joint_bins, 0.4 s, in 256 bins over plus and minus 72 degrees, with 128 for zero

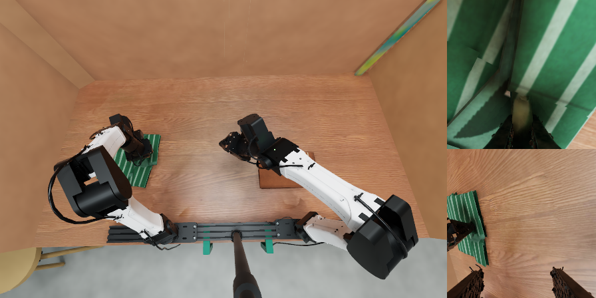R joints 37 85 58 -21 -19 63, 298 32 164, 31 62 -72, -22 -69 -69, 42. L joints 23 112 69 -46 0 2, 315 382 28, 1 0 -100, 36 -93 1, 12. Camera 67 35 782, 34 0 -94, -3 -100 -2

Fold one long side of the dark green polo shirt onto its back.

128 128 128 128 128 128 116 121 118 137 109 113 133 0
